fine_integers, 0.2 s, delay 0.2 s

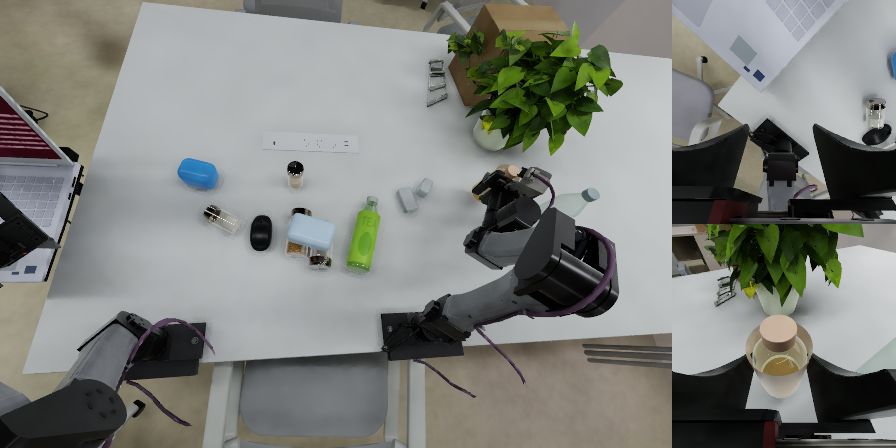R 363 -546 124, 87 -49 -1, -49 -87 -1, 66. L 135 441 213, 30 29 -91, 70 -71 1, 87. Camera 7 3 707, 36 -14 -92, -5 -99 14
36273,-54569,12386,19527,-5123,19292,6585,13525,44120,21263,-27093,-11133,-5935,8700

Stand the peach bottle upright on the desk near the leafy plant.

36289,-54550,8242,19683,-5131,19135,4858,13544,44134,21291,-27091,-11128,-5946,8700
